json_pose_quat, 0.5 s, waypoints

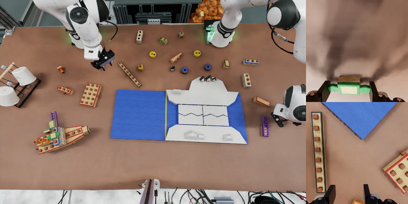R 330 -263 171, 0 0 -100, 66 -76 0, 48. L 585 872 12, -20 53 -82, -94 -35 0, 64. Camera 826 30 936, -33 -2 -94, 0 100 -2
{"right": {"position": [0.330, -0.263, 0.171], "rotation": [0.000, 0.937, 0.350, 0.000], "gripper": 0.048}, "left": {"position": [0.585, 0.872, 0.012], "rotation": [0.170, -0.785, 0.542, 0.246], "gripper": 0.064}}

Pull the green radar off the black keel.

{"right": {"position": [0.329, -0.264, 0.171]}, "left": {"position": [0.587, 0.874, 0.011], "rotation": [0.173, -0.786, 0.542, 0.244], "gripper": 0.057}}
